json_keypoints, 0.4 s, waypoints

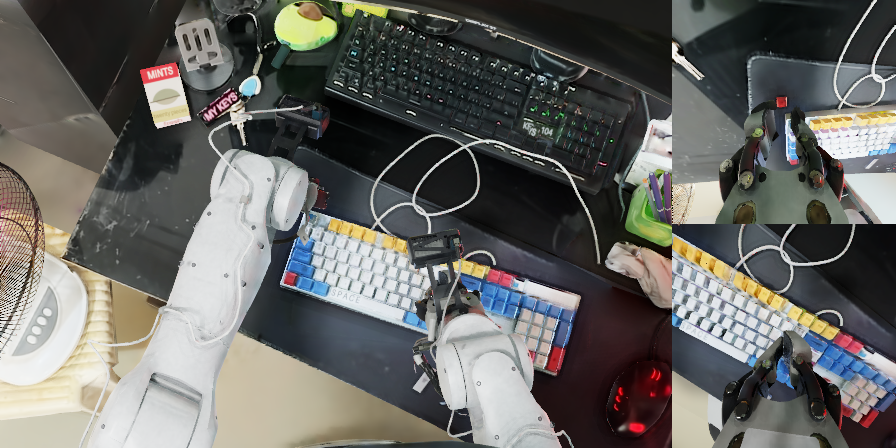R 394 -142 46, 56 8 -82, 13 -99 0, 0. L 546 40 53, 25 -21 -95, -40 -91 10, 18. Camera 194 19 1327, 23 -2 -97, -7 -100 0
{"right": {"points": [326.5, -151.0, 144.4, 392.5, -131.7, 45.6, 395.2, -151.6, 45.5]}, "left": {"points": [516.4, 64.8, 166.7, 538.4, 22.2, 55.0, 553.8, 57.2, 51.3]}}

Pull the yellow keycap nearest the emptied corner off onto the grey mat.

{"right": {"points": [323.2, -153.1, 137.4, 386.4, -134.9, 36.5, 389.0, -154.7, 36.6]}, "left": {"points": [492.6, 32.2, 183.7, 500.0, -4.7, 68.1, 514.8, 30.3, 64.2]}}
